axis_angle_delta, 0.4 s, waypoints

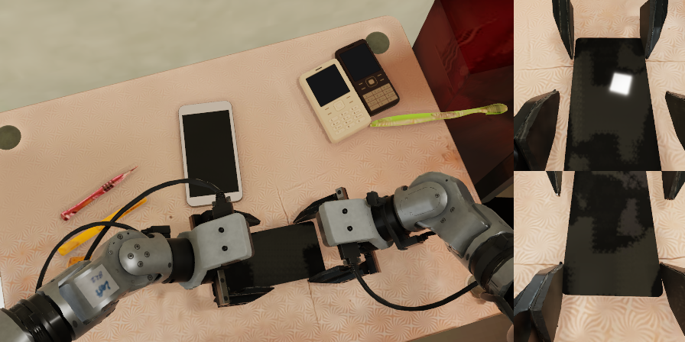R 229 -106 10, -1 79 -61, 100 1 0, 71. L 231 -41 31, -2 -82 -58, -100 1 2, 79. Camera 98 -10 735, 32 -7 -94, -22 -98 0

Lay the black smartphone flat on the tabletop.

right position: 0.1 -0.2 -0.2; rotation: -0.80 0.26 -0.54 1.0; gripper: 3.5
left position: -0.1 -0.3 0.1; rotation: -0.78 -0.36 -0.51 0.6; gripper: 8.0
